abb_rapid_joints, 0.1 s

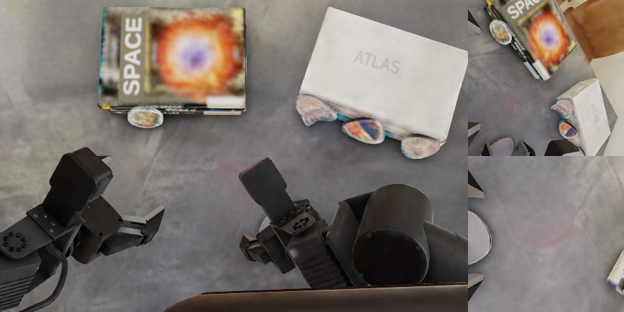R joints -11 -31 59 -110 -72 54 -52, 246 -24 17, 29 20 -93, 54 -84 -1, 78. L joints -22 83 -73 -139 58 18 21, 284 163 171, 51 -49 -70, -70 -72 0, 88. Camera 154 38 911, 22 -1 -98, -2 -100 0
T_ROB_R: MoveAbsJ [-10.9,-30.7,58.9,-109.9,-71.7,54.4,-51.9], vmax, fine, tool0;
T_ROB_R: g_MoveTo 78.3;
T_ROB_L: MoveAbsJ [-22.3,82.5,-72.6,-138.6,58.2,17.5,20.9], vmax, fine, tool0;
T_ROB_L: g_MoveTo 87.6;

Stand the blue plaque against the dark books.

T_ROB_R: MoveAbsJ [-10.8,-30.5,59.5,-108.8,-70.6,53.6,-50.8], vmax, fine, tool0;
T_ROB_R: g_MoveTo 77.0;
T_ROB_L: g_MoveTo 88.0;
